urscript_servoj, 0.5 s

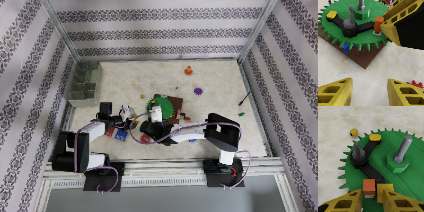R joints 72 105 56 -2 51 41, 256 40 93, 86 13 -49, 17 -99 2, 21. L joints -4 76 23 2 54 39, 244 144 84, 29 -84 -46, -93 -37 9, 36. Camera -177 22 957, 50 0 -87, -2 -100 -1
servoj([1.2507, 1.8388, 0.9861, -0.0338, 0.8818, 0.7175]) # right
rq_move(199) # right
servoj([-0.0633, 1.3213, 0.4010, 0.0316, 0.9399, 0.6757]) # left
rq_move(157) # left

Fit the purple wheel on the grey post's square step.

servoj([1.3154, 1.7556, 0.9907, -0.1668, 0.9079, 0.7907]) # right
rq_move(201) # right
rq_move(158) # left
